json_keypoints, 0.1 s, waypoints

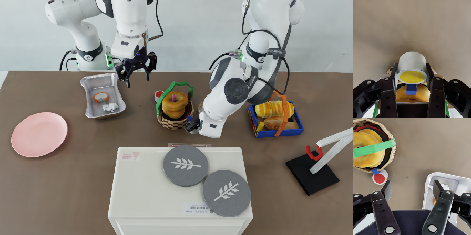R 394 -140 196, 2 -1 -100, 45 -90 1, 66. L 475 61 45, -31 -24 -92, 61 -79 0, 45. Camera 1059 -40 887, -59 4 -80, 2 100 3
{"right": {"points": [391.8, -139.7, 316.3, 374.7, -101.8, 195.7, 413.2, -179.1, 196.9]}, "left": {"points": [512.3, 89.7, 155.8, 494.7, 35.3, 45.4, 455.2, 86.7, 45.4]}}

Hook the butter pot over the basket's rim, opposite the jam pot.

{"right": {"points": [392.5, -140.2, 316.9, 374.8, -102.0, 196.5, 414.0, -179.1, 197.4]}, "left": {"points": [504.7, 85.9, 151.9, 474.2, 47.1, 41.8, 459.3, 66.6, 41.7]}}
